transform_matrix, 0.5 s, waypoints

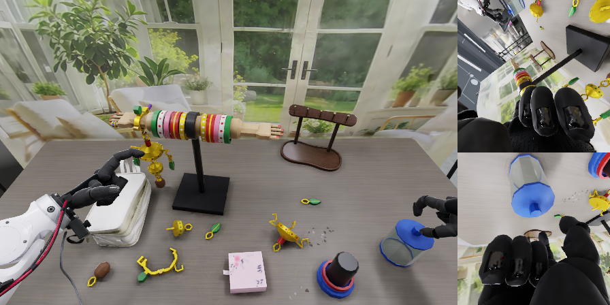R 407 -471 165, 13 60 -79, -97 25 3, 37, tips -23 -127 208, -11 -168 202, -10 -117 108, 4 -115 106, 15 -113 96. L 436 199 258, -11 -99 4, 99 -11 -8, 93, tips -66 102 194, -46 217 193, -8 129 111, 4 125 96, 20 119 86. Camera 87 -21 690, 73 2 -68, 2 -100 -1
right matrix: -0.215 -0.968 0.126 0.407 -0.760 0.247 0.601 -0.471 -0.613 0.034 -0.789 0.165; gripper: 0.037; thumb: -0.023 -0.127 0.208; index: -0.011 -0.168 0.202; middle: -0.010 -0.117 0.108; ring: 0.004 -0.115 0.106; little: 0.015 -0.113 0.096
left matrix: -0.085 0.990 -0.111 0.436 -0.027 -0.114 -0.993 0.199 -0.996 -0.082 0.036 0.258; gripper: 0.093; thumb: -0.066 0.102 0.194; index: -0.046 0.217 0.193; middle: -0.008 0.129 0.111; ring: 0.004 0.125 0.096; little: 0.020 0.119 0.086

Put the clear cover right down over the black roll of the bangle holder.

right matrix: -0.189 -0.976 0.108 0.413 -0.845 0.217 0.489 -0.483 -0.500 0.001 -0.866 0.153; gripper: 0.036; thumb: -0.024 -0.126 0.208; index: -0.011 -0.169 0.202
left matrix: -0.086 0.990 -0.111 0.436 -0.026 -0.114 -0.993 0.199 -0.996 -0.083 0.035 0.258; ring: 0.004 0.125 0.097
